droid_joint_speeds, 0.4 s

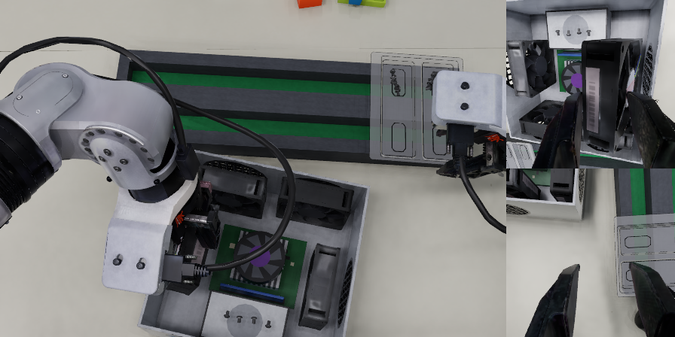R joints -95 -70 87 13 45 21 67, 327 -149 146, 4 46 -89, 100 -9 0, 38. L joints -106 60 -98 12 -18 -68 -73, 225 97 151, -26 -18 -95, 17 96 -23, 32. Camera 89 35 721, 34 1 -94, 4 -100 0

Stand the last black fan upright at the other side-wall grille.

[0.00, 0.00, 0.00, 0.00, 0.00, 0.00, 0.00, 0.55, 0.29, -0.07, 0.14, -0.01, 0.45, 0.08, 0.28, 1.00]
